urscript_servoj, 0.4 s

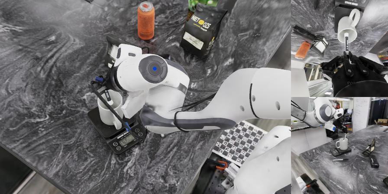R joints -10 -26 13 -146 -18 158 33, 545 16 196, 61 -18 -77, 26 96 -1, 15. Camera 60 600 1186, 28 -50 -82, -87 -50 0
servoj([-0.1786, -0.4473, 0.2354, -2.5422, -0.3148, 2.7523, 0.5681])
rq_move(211)

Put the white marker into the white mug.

servoj([-0.2313, -0.4511, 0.2804, -2.6472, -0.3675, 2.8943, 0.6356])
rq_move(255)
